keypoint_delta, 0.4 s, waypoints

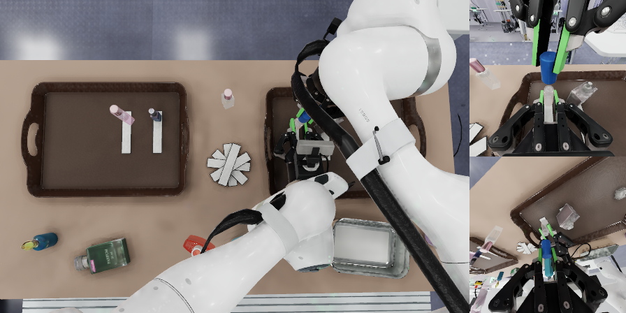R 176 713 166, -17 94 -30, 86 0 -50, 24. L 177 810 160, 0 41 91, 100 0 0, 25. Camera 854, 3 99 10, 100 -3 0

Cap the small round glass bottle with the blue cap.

R500526500522500488480500512 L500500500475500501523500500
